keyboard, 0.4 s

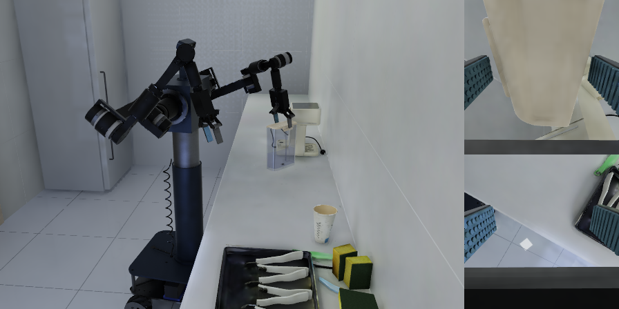R -63 504 1514, 30 95 -9, 42 -22 -88, 84. L 274 620 2144, 20 97 16, -64 1 77, 84. Base. Camera 852, 0 34 94, 100 0 0

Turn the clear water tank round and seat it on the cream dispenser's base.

L> f4
